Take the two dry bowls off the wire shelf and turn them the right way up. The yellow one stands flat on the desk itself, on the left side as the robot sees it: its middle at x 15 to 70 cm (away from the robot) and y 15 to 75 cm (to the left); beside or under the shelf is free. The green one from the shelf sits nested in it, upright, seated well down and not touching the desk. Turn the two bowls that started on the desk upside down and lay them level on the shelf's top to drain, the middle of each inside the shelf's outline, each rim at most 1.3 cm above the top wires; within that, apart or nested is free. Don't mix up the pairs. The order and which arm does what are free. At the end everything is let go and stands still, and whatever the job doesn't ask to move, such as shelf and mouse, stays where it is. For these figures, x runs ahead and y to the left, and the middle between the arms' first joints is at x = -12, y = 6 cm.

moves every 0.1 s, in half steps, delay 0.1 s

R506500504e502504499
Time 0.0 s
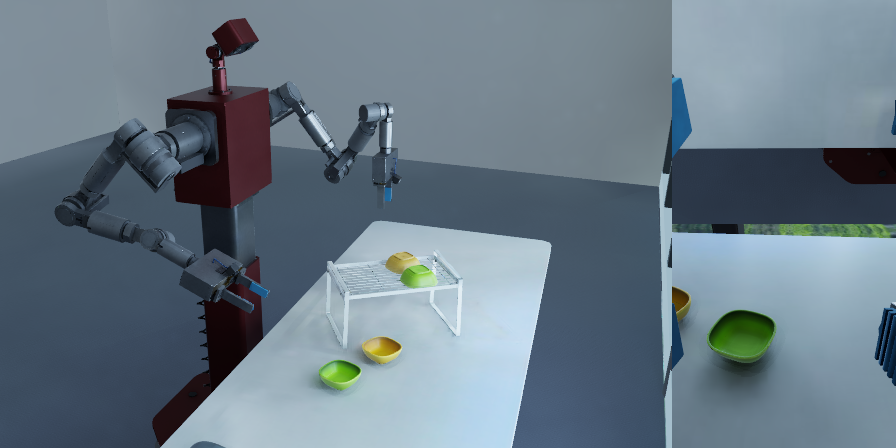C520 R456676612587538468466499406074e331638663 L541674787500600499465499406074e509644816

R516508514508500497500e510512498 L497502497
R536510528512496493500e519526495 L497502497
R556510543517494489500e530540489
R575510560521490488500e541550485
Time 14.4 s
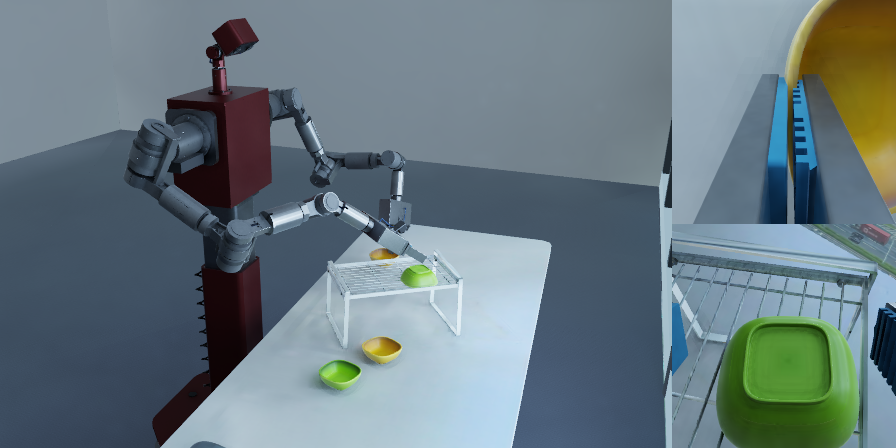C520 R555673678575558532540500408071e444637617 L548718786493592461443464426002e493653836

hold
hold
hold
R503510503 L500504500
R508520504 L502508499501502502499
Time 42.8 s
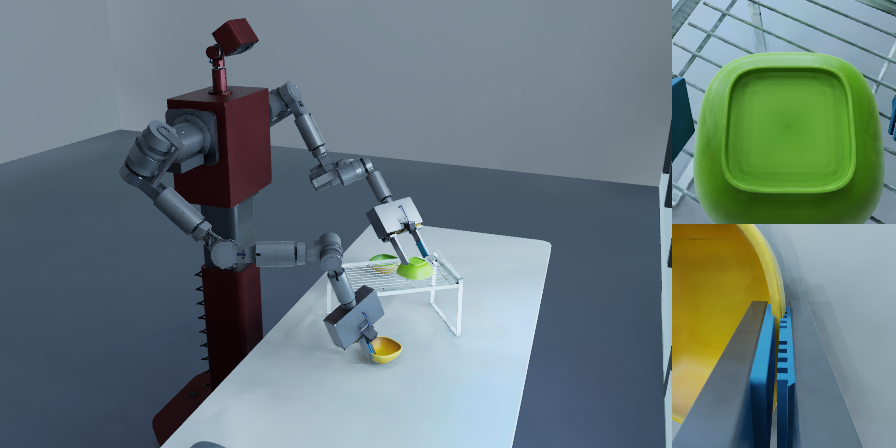C520 R523725634532593519430537439002e434652627 L557683690543574449424500435072e503645786

R500482500509504501498
R500484500518508502498
R502482499526512501498
R502480499530514502498
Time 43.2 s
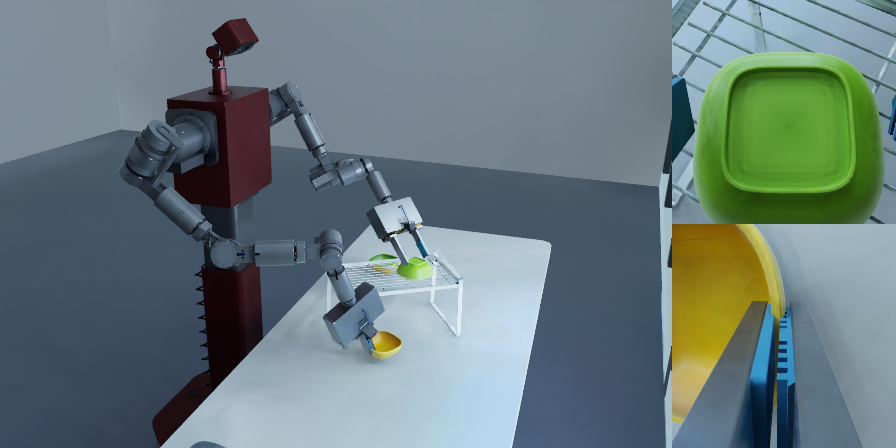C520 R523721634532591527427542446002e435651625 L557683690543574449424500435072e503645786

R501474497532516501498 L500494500
R502470499533516503498 L500486500
R502452499533516503498 L499476498494498506500
R504434501532516501498 L497468499487496511500
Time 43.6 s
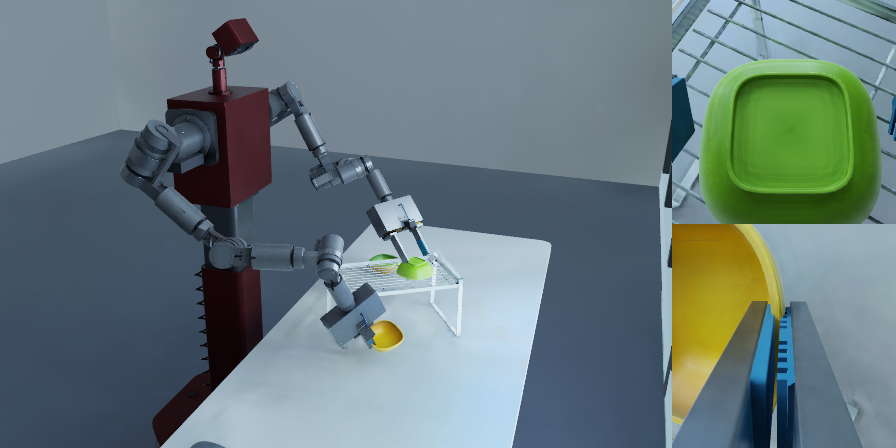C520 R523715634535583544421551467002e435649620 L557680690543574448424499435072e503645787

R504424501530516502498 L497462499480496516500
R503416503533516503498 L497458499475496520500
R503416508533516503498 L500458500474494522500
R504416511532516501498 L499456498474494522500
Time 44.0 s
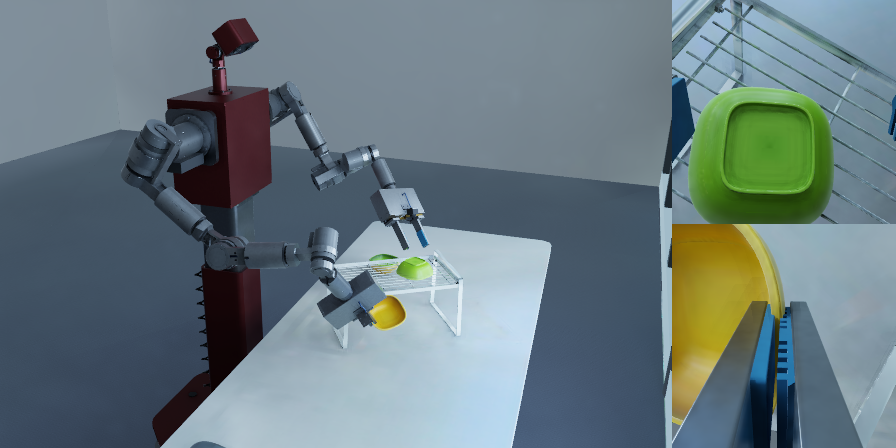C520 R523701634539572557417555487002e435648616 L556673689537571440426483435072e504645789

R505416515532514501498 L497456499473494520500
R504416518532514501498 L496456499473494520500
R504418524533516503498 L495458498474494522500e504504522
R505418526533516503498 L495458498474494522500e503504520
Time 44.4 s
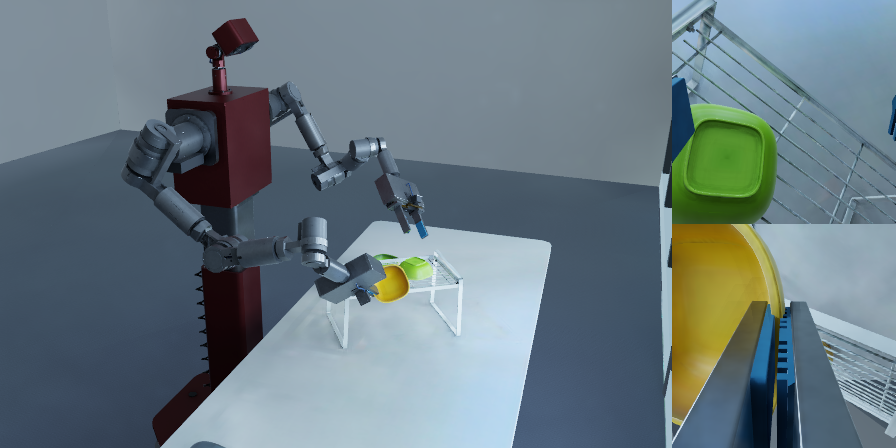C520 R525679638547554569417554514002e433649614 L555662689528561426435455438072e504646793

R505424530530516502498 L496458499473494520500
R507424536530514502498 L493456498474494522500
R507426542532514501498 L491456499474494522500
R506428545532516501498 L490456497473494520500
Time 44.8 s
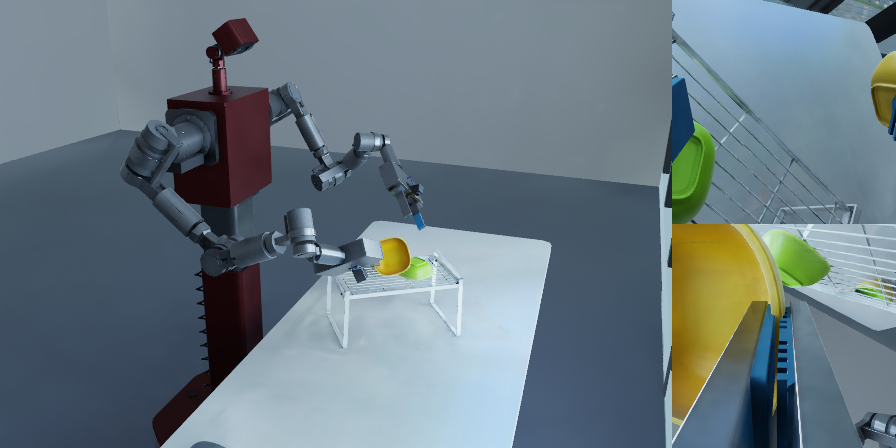C520 R525665644553540574418547534002e431652617 L554654688523551417446436445072e503648795

R505432549533516503498 L490458495474494522500
R506434553532516501498 L490456495474494522500
R506438557532514501499 L488456496473494520500
R505442562533514503498 L486456497473496520500
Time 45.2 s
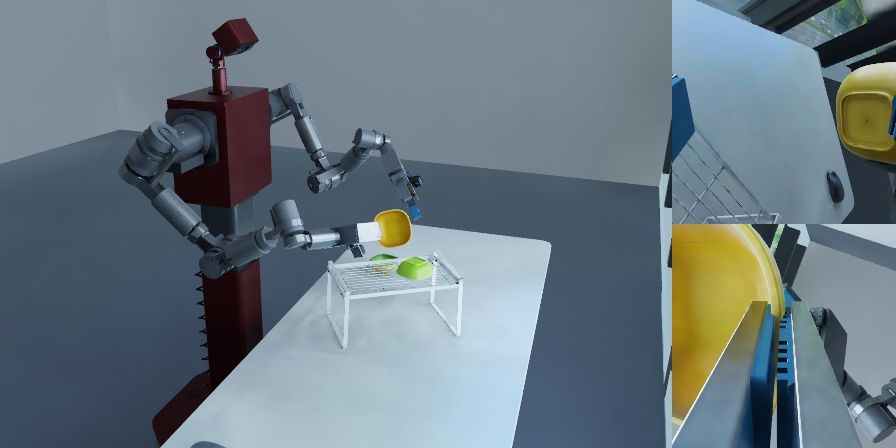C520 R527647656563519575424533556002e428658629 L552643688520535409461417460072e499652796

R507444566533516503498 L484456497472496523500e482516504
R507448568532516501499e466522559 L483456495474494522500e480516503
R505458562532516501498e458520549 L483462495473494520500
R504468552533514503498 L483468495473494520500
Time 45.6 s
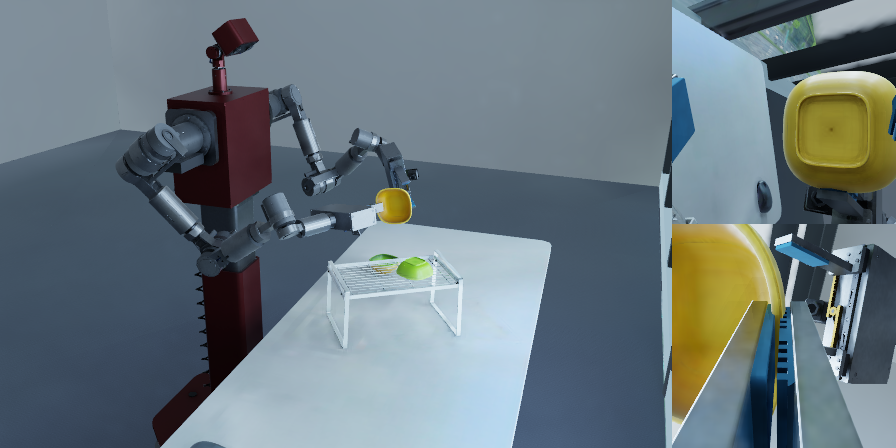C520 R529635670572502569432515571002e423663642 L549634687520519404477405477072e494655796

R503478537524512502498 L488478496479496518500
R503484526517508500498 L490484497485498512500e491510510
R501492515511504500498e482506496 L496492499494498506500e501504515
Re487506477
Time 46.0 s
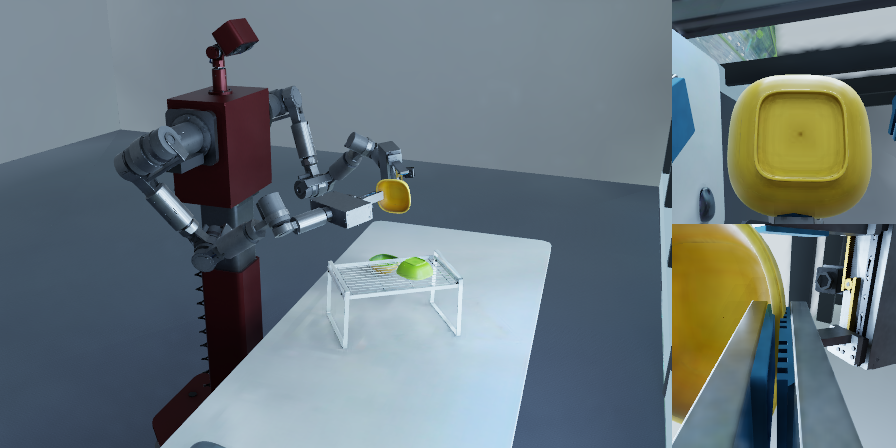C520 R529630677577491563437502578002e417665652 L547629686521507403489401491072e489658795

hold
hold
hold
hold
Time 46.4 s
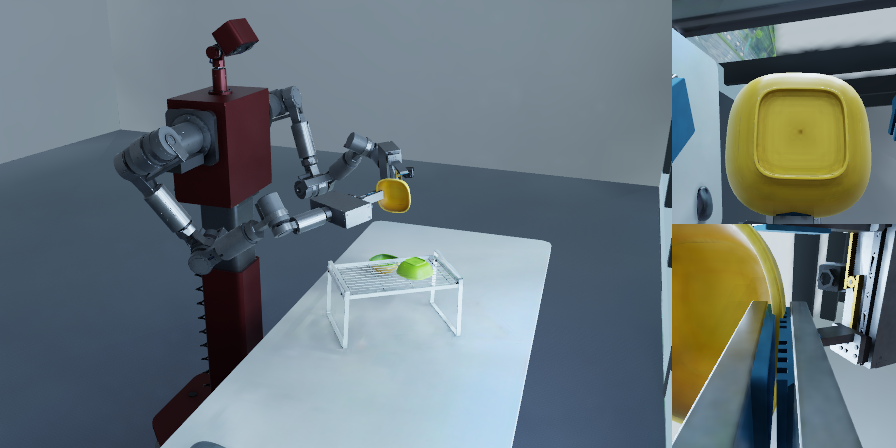C520 R529630677578491562438501578002e416665650 L546628686521507403489401491072e489659795

hold
L497498492
L495496485
L495496487
L496498489e510496509
